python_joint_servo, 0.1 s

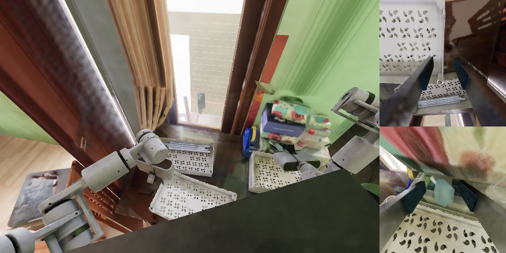R joints -36 54 -54 -92 -24 80 153, 407 -574 143, 85 -17 -50, -20 -98 0, 58. L joints -124 -114 155 -55 -23 92 149, 394 59 147, -4 2 -100, 58 81 -1, 36. Torso joints 358. Base. Head -16 52. Camera 59 -16 882, 63 -15 -76, -26 -97 -3
right.servo_j([-0.623, 0.944, -0.937, -1.601, -0.422, 1.404, 2.673])
right.gripper.move(0.058)
left.servo_j([-2.159, -1.983, 2.714, -0.966, -0.401, 1.608, 2.609])
left.gripper.move(0.036)
torso.move(0.358)
base.move(0.000, 0.000, 0.000)
head.move(-0.277, 0.909)

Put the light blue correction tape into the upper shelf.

right.servo_j([-0.636, 0.942, -0.926, -1.590, -0.425, 1.401, 2.667])
right.gripper.move(0.053)
head.move(-0.277, 0.907)
